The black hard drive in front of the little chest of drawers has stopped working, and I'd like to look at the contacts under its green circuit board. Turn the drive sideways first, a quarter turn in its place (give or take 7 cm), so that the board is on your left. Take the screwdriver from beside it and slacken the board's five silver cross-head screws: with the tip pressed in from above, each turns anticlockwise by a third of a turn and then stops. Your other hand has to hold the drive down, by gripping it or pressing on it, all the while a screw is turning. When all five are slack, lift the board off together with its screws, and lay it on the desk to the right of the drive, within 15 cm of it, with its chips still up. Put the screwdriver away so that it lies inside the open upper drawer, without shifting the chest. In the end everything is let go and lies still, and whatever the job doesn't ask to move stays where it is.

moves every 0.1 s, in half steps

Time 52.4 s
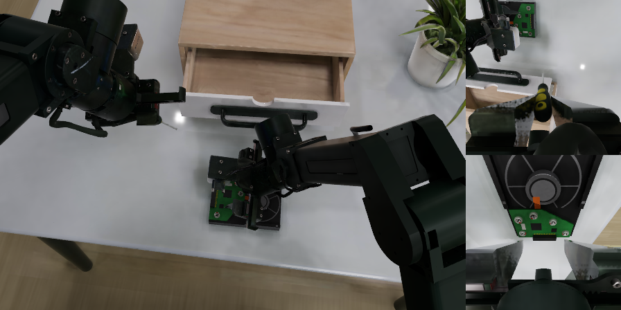C563 R505693326445583507489500401058 L476630332522592532403520511019

R488494499 L502496504520566525490
R488490501 L502496504526594534490
R490490501 L502494506520572525490
R490492501 L502494506511532511490
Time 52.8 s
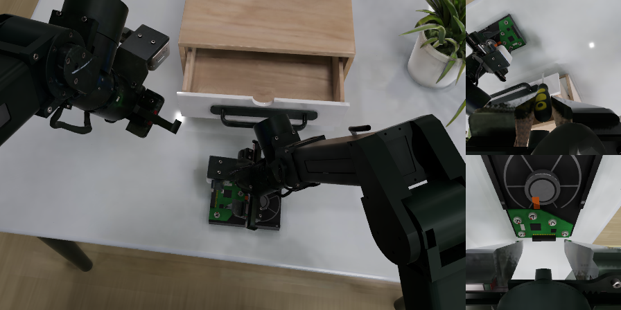C563 R505693326445583506489500401058 L475630332521592532414502552019

R490492501 L502494504504508502490
R490490501 L502496504
R490492499 L504496504
R494494498 L504496504
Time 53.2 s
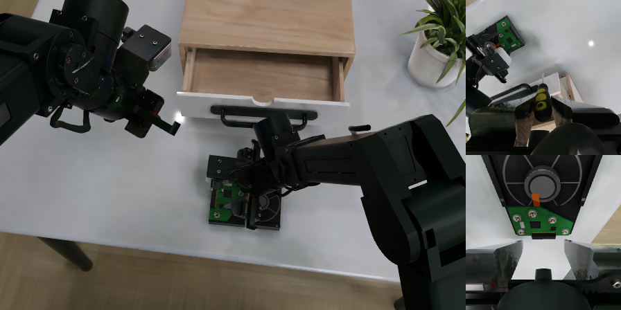C563 R504693326443582505489499401058 L475630332521592532415501553019

R496496498 L504496504
R498496500 L504496504
L502496502
hold
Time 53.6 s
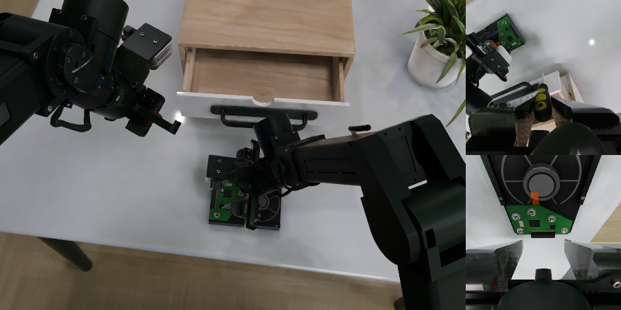C563 R503692325443582505490499401058 L476630333522592533415501553019

hold
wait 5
R486510501
R474516502
R472520502
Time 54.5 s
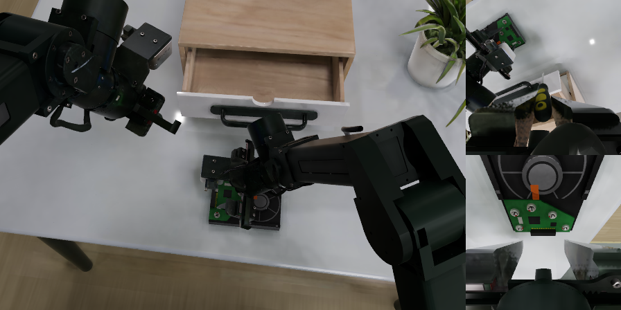C563 R500693326442581505491499400058 L476629333522592533415501553019

R478520504
R486516507
R492518505
R496520504
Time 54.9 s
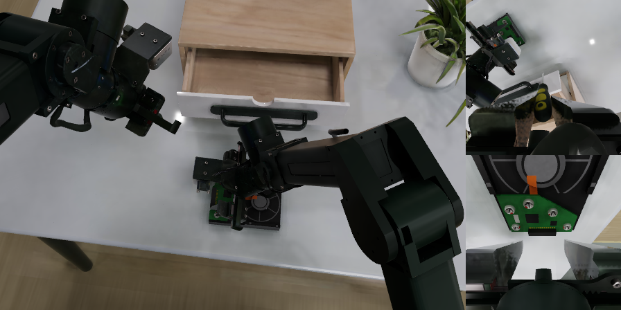C563 R497696326442581504491499400058 L476629333522592533415501553019

R498522504
R496520504
R496518504
R500512502
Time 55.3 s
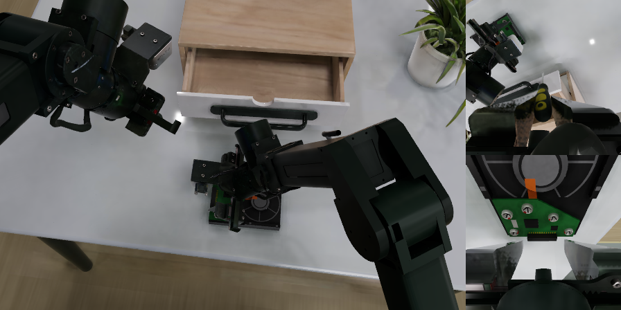C563 R496698326442581504490498400058 L476629333522592533415501553019

R502508504
R502506504
R502506502
R504508502
R504506502
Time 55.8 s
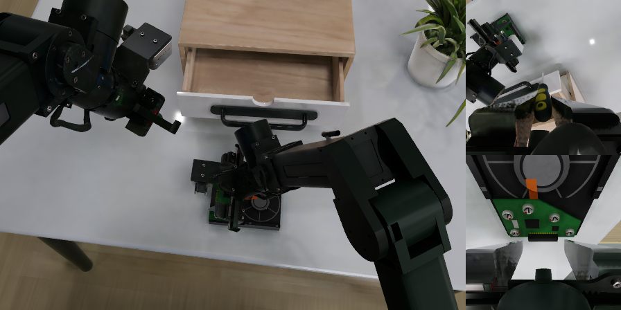C563 R496699326442581505490499400058 L476629333522592533415501553019

R502506500
R502504500
hold
hold
hold
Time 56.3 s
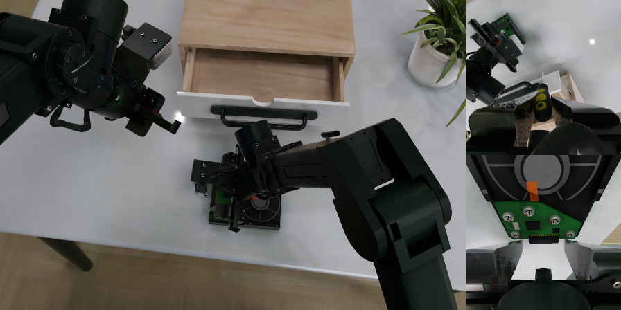C563 R496699326443582505490499401058 L476629333522592533415501553019

R500502500500500498462
R500500500500500498462
R500500500500500500476
R500500500500500500479
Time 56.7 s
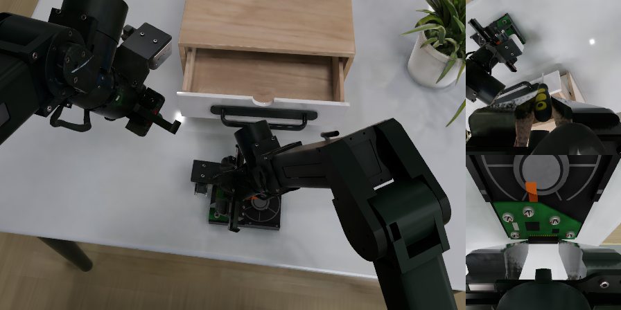C563 R496699326443582505490499401042 L476629333522592533415501553019

R500500500500500500479
R500500500500500500479
R500494500
R500490500
R500482500
R500474500
R500464500
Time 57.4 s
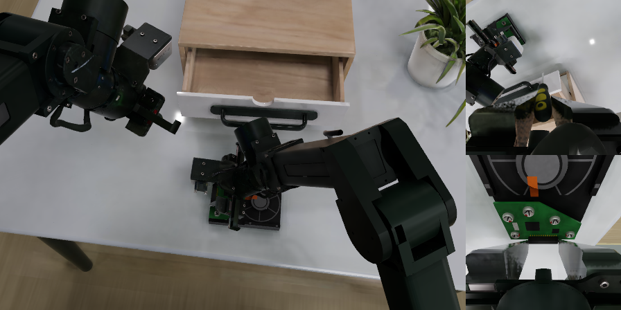C563 R497696326443582505489499401042 L476629333522592533415501553019

R500458498
R498470498
R498486498
hold
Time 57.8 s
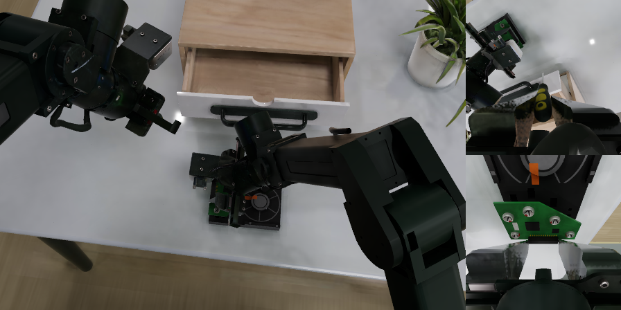C563 R496692326443582506489499401042 L476629333522592533415501553019

hold
hold
hold
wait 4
R510492499 L506488506508500495505
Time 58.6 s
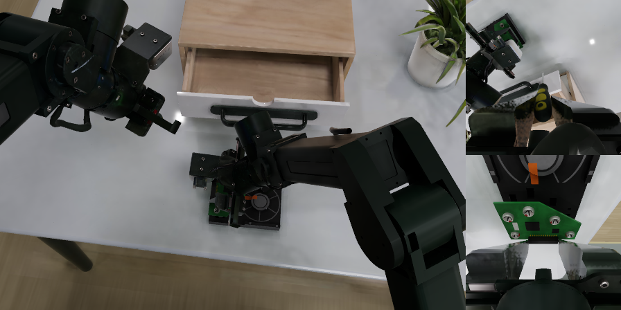C563 R497692326443582505489499401042 L476629333522591534415501553019

R522484498 L515474511515500491500
R538484499 L532478530519500487500
R548488499 L545492547519500487500
R550494495 L552510555517500487500
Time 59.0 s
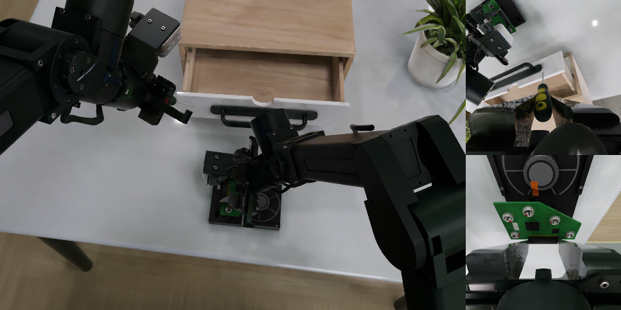C563 R504689325443582506488499401042 L482627339529585544416501554019

R550496495 L552516559517498489500
R538496497 L541512549513498491500
R538498497 L539516549513498491500
R542498495 L542520555513498491500
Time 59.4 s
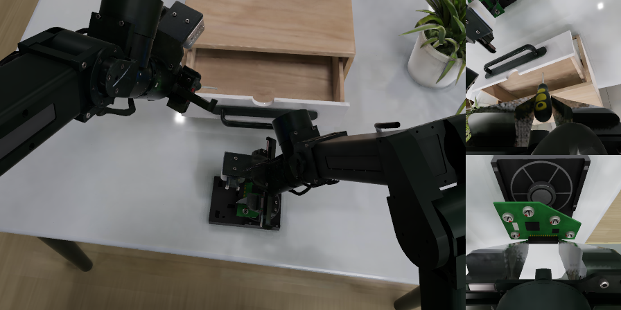C563 R512688325443582505489499401042 L491631348534580550416502554019

R546500495 L542522557513498491500
R546502497 L542524557515498491500
R544504495 L542526559515496491500
R544504495 L542528557515496491500
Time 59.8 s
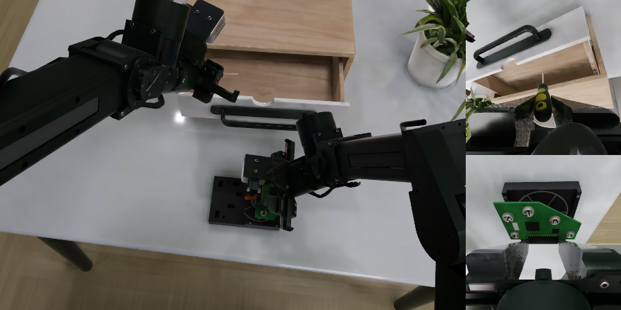C563 R520689324443582506488499401042 L499637357538573556416503554019

R546508495500498500490 L540532557515498491500
R546510493 L538534560517498491500
R544510493 L534534554516496493500
R542514493 L534534552515496491500
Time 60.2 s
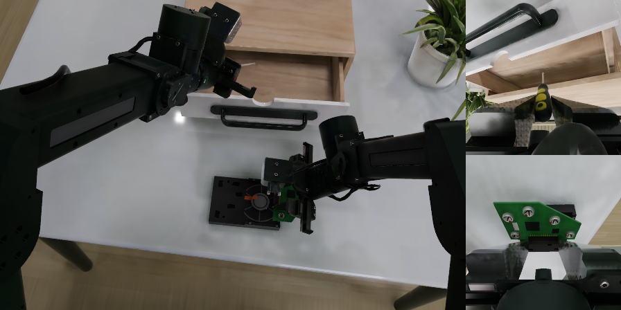C563 R530691323443582506488499401042 L507645368542565563416502554019

R544518493 L534538554517498489500
R534518492 L525534542515498491500
R532526492 L523536537515498491500
R530534492 L525538540519498489500
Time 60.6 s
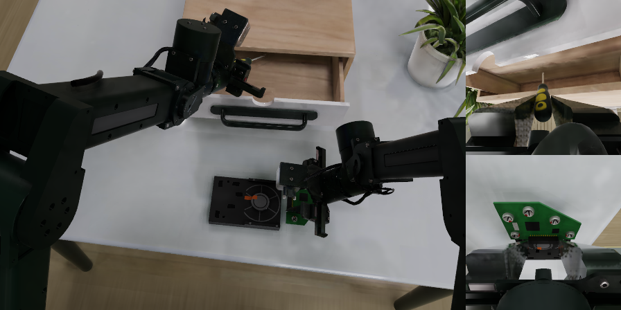C563 R536695322443582505489498401042 L511652374545558568416502554019

R524538494 L506536530504506500500
R514536499 L487524515489516513500
R502526504 L476518506479522519500
R502518504 L472536498474522526500
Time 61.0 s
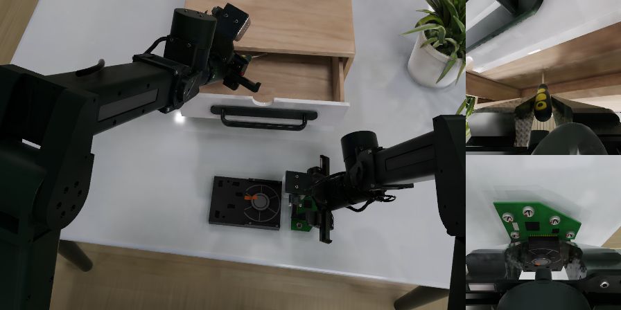C563 R538701321444582505489498401042 L510654379548563561421501562019

R500512504 L473548490472522528500
R500510502 L471556486470522530500
R500506502 L469564482468520530500
L471560482470518528500
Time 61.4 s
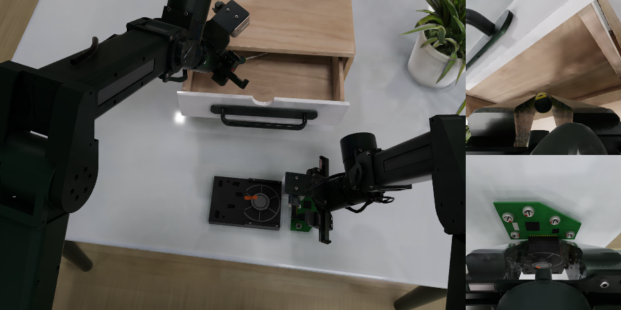C563 R538702322443582505489498401042 L506659379545578545430499571019

L479546483477514520500
L483540485479510517500
L485538485479510517500
L483540483481510517500
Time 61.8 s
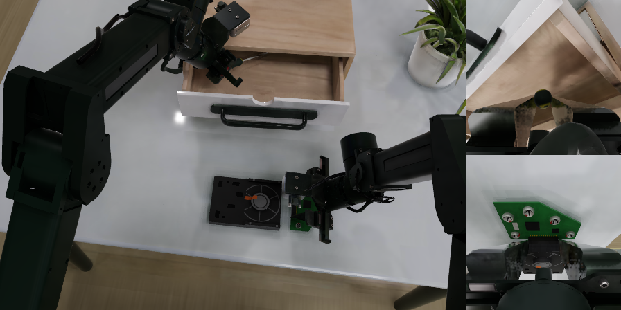C563 R538702322443582505489499401042 L503662380539585534436499576019

L485540483481510515500
L485540483481510515500
L487538481481508515500
L491532481485506511500
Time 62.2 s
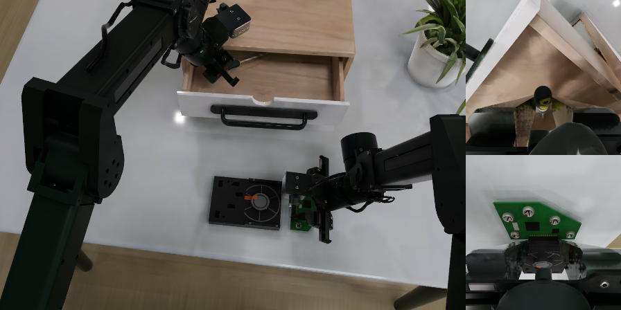C563 R538702322443582505489499401042 L502664380535590527439500579019

L493526480488504507500
L495524482492502505500
L497520486494502504500
L497518488494502502500
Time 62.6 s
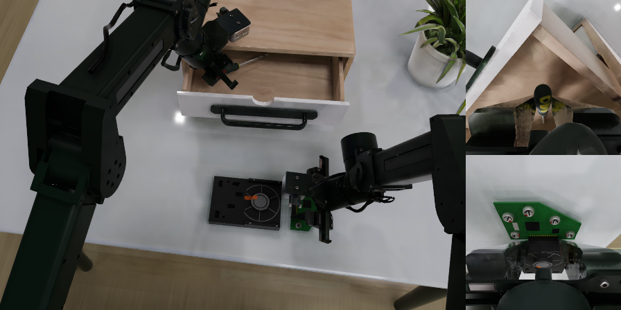C563 R538702322443582505489499401042 L501666379535590525439501579019

L497514488494502502500
L499512492
L500510494
L500508496
